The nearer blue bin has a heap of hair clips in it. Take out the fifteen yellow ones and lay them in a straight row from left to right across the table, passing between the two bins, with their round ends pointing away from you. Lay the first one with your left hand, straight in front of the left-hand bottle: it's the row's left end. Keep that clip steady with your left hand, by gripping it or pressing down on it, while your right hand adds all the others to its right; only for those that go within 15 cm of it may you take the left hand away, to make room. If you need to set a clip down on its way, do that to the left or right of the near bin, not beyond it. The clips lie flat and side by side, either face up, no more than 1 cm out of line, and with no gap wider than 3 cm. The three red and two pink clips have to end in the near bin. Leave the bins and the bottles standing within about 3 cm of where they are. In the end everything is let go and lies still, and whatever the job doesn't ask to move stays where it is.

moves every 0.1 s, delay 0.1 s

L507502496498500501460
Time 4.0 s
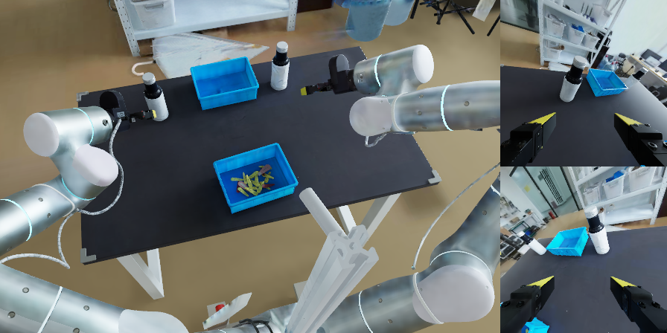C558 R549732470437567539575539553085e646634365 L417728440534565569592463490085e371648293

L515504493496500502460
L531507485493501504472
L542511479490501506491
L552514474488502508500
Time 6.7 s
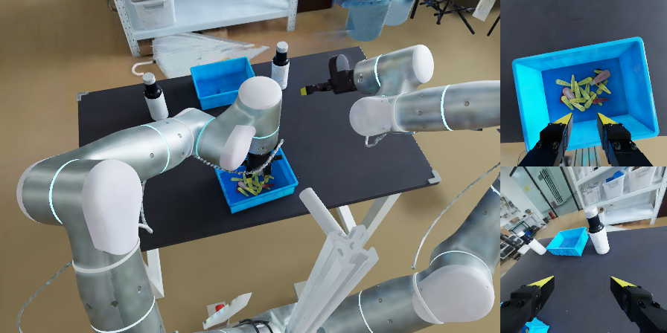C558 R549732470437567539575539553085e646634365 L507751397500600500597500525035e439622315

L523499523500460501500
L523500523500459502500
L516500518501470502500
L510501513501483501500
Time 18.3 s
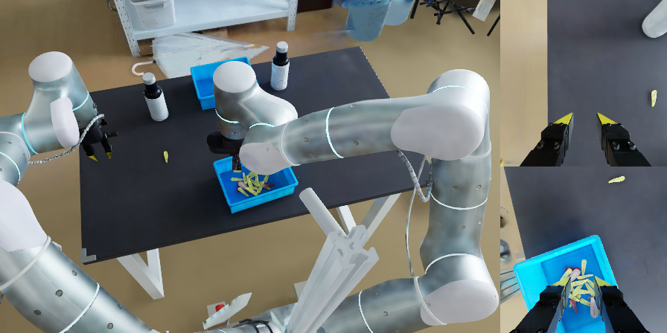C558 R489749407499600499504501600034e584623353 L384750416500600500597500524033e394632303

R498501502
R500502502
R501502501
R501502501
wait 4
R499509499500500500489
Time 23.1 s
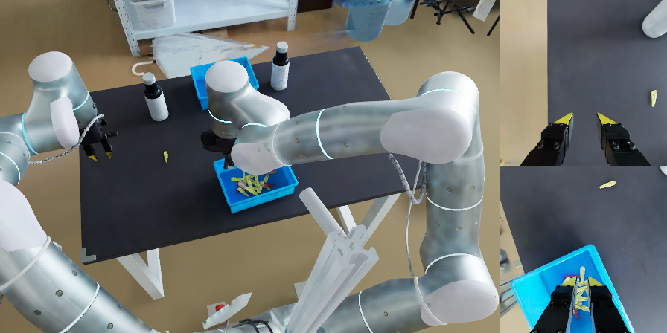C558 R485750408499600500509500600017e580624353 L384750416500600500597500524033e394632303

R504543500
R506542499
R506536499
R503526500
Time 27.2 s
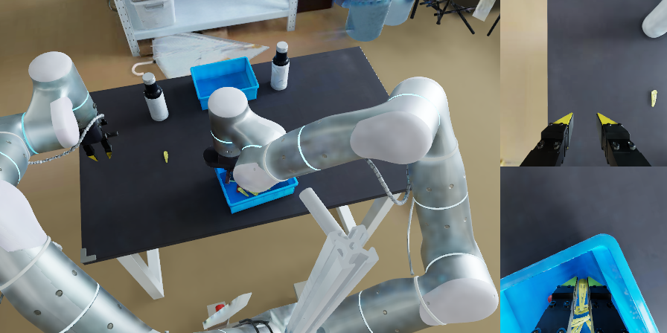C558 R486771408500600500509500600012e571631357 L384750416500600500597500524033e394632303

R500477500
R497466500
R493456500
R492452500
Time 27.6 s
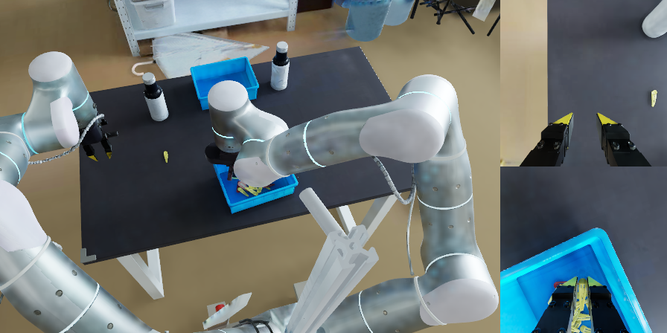C558 R488764408502600500509500600012e574629356 L384750416500600500597500524033e394632303

R492460501
R493470501
R495484499
R496491499
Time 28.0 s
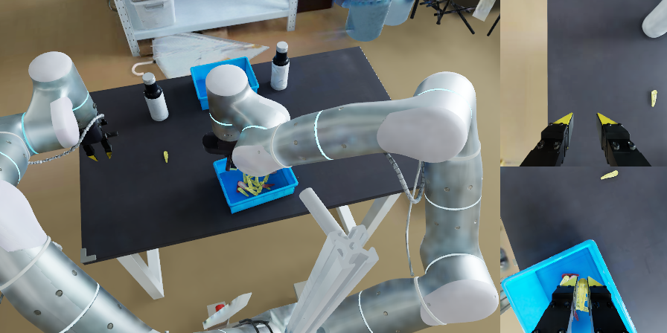C558 R487752408501600500509500600012e580625353 L384750416500600500597500524033e394632303

R497495498
R497495498
R497495498
R497496498
R498497499
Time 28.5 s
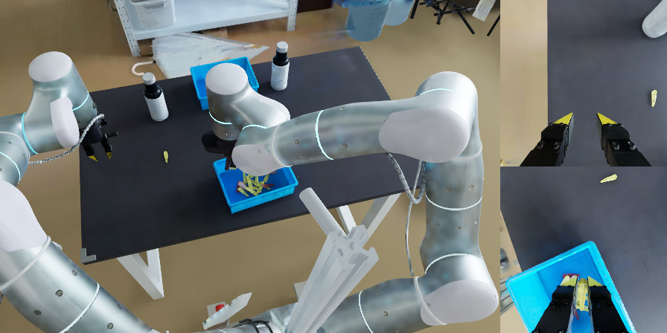C558 R486751408500600500509500600012e580624353 L384750416500600500597500524033e394632303

R498498500
R499498500
hold
hold
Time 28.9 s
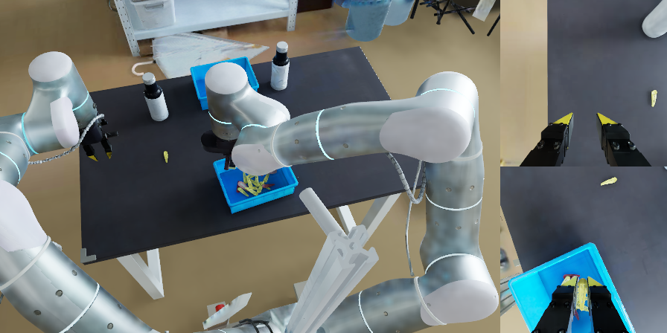C558 R486750408500600500509500600012e580624353 L384750416500600500597500524033e394632303

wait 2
R493501504500505500500
R486501507500510500500
R470502516500519500500
R458503522500527499500
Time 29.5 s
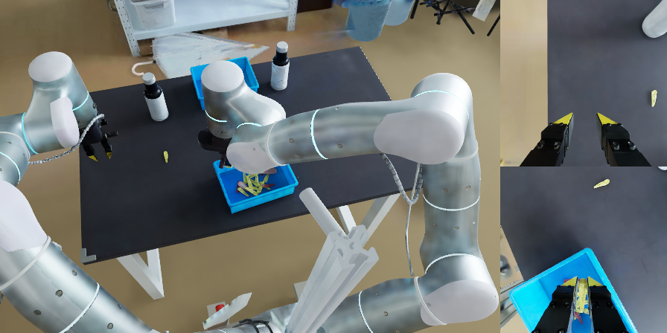C558 R482750409500600499521501598012e576626353 L384750416500600500597500524033e394632303

R445503530501533500500
R438503534502536500500
R437504537502537500500
R435505537502537500500
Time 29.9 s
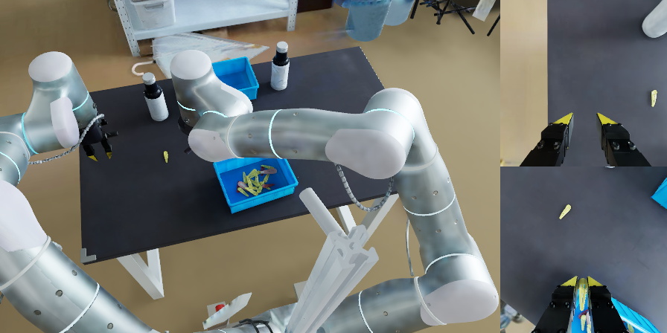C558 R462751418501600498567501574012e557638353 L384750416500600500597500524033e394632303

R440505534502533500500
R444505532502529501500
R459504524502520501500
R471504518502512502500
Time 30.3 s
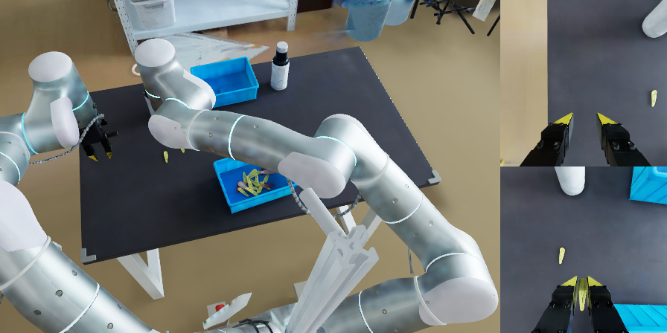C558 R441751429501600499594499535012e540659355 L384750416500600500597500524033e394632303

R485503510501506501500
R495503505
R499502503
R501502503
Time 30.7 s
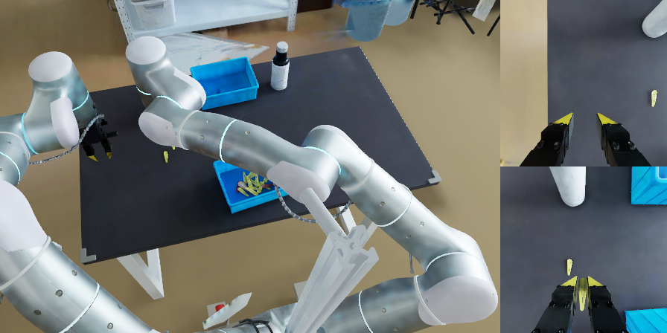C558 R436752432500600500596500528012e535669357 L384750416500600500597500524033e394632303

R501502502
R502502502
R501502502
R501502501
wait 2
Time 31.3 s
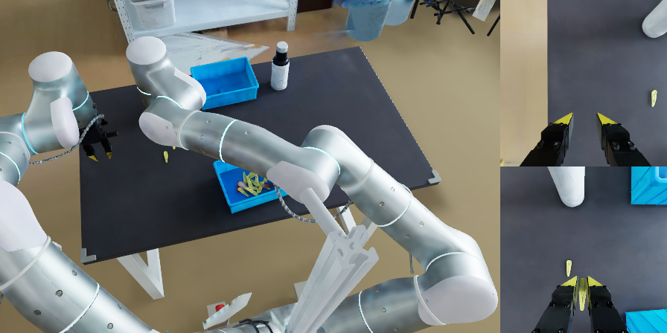C558 R436752432500600500596500527012e535670357 L384750416500600500597500524033e394632303

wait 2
R498507502
R496514504
R494531506
R492543508
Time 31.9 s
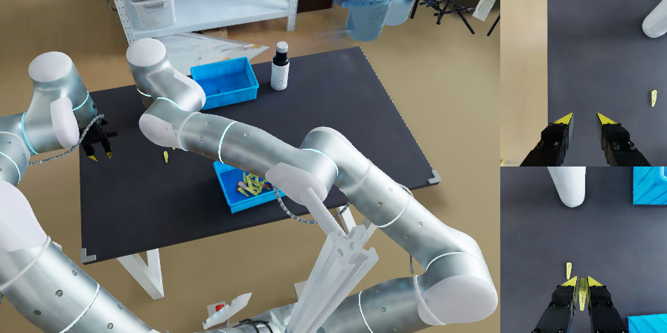C558 R435755434500600500596500527012e534673358 L384750416500600500597500524033e394632303

R495543505
R497537501
R499523500
R499514500
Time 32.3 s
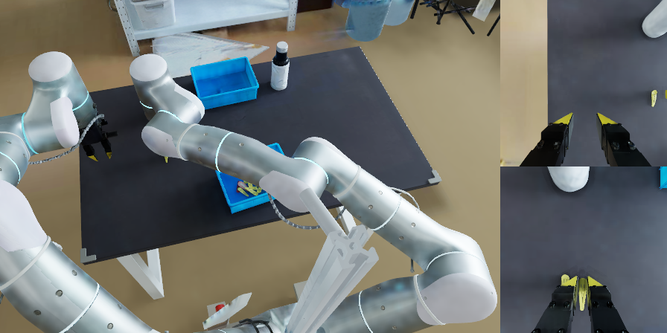C558 R433770435500600500596500527012e532684360 L384750416500600500597500524033e394632303

R500506500500500500505
R501503500500500500505
R500499500
R500496500
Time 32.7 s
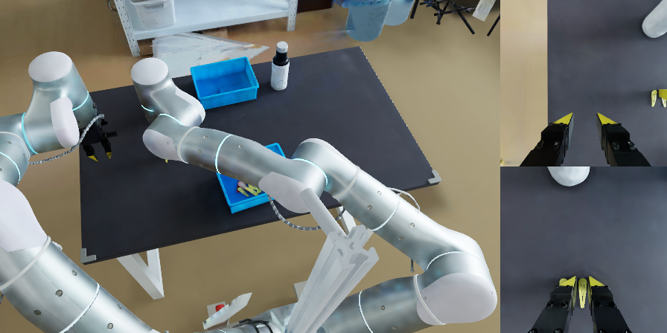C558 R433772435500600500596500527016e531685360 L384750416500600500597500524033e394632303

R500496500
R499496500
R499497500
hold
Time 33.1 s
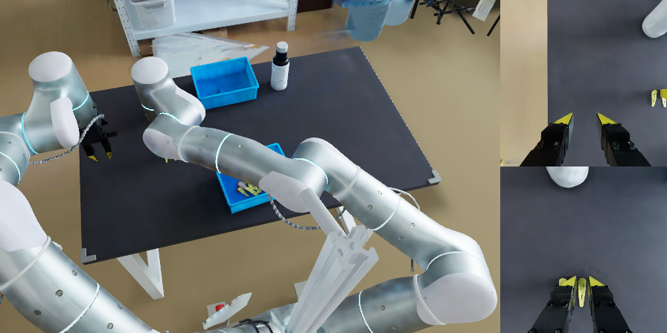C558 R433771435500600500596500527016e531684360 L384750416500600500597500524033e394632303

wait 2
R499491499
R499482499
R499462500500497501500
R499446501500495501500
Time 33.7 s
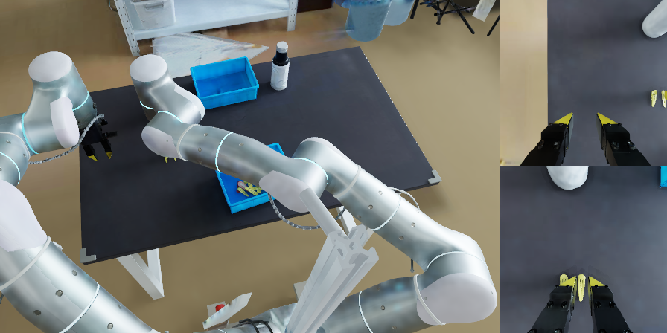C558 R434768435501600499596499528016e532682359 L384750416500600500597500524033e394632303

R510451493501493502518
R513469489501494503518
R537479473499491499510
R553489464499489498500
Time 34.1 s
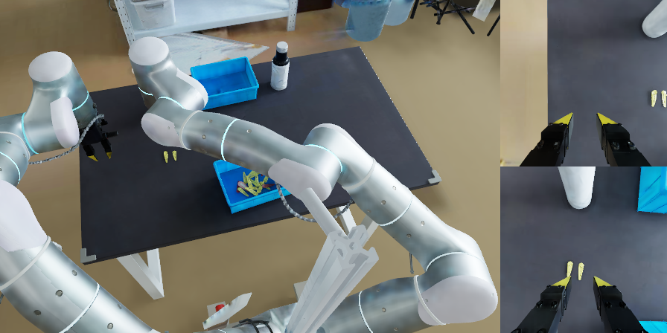C558 R437752432498600501592501538033e538665357 L384750416500600500597500524033e394632303

R563493457499489498500
R567498454499489498500
R568502453498489497500
R568502454499489497500
